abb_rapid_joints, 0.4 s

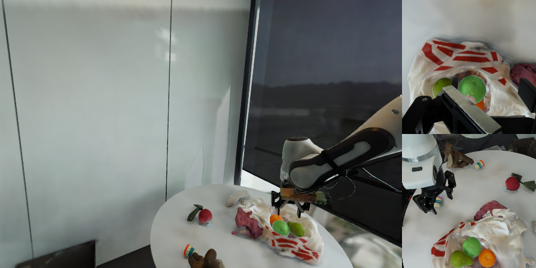R joints 12 -11 -15 -145 -20 140 44, 471 -52 227, 10 -17 -98, 55 83 -9, 75. Camera 2 529 639, 94 -32 -14, -32 -95 7
MoveAbsJ [11.7,-10.9,-14.7,-145.0,-19.7,139.9,44.4], vmax, fine, tool0;
g_MoveTo 75.3;

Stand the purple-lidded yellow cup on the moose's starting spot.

MoveAbsJ [12.2,-15.2,-1.0,-147.9,-25.1,129.9,83.0], vmax, fine, tool0;
g_MoveTo 75.7;
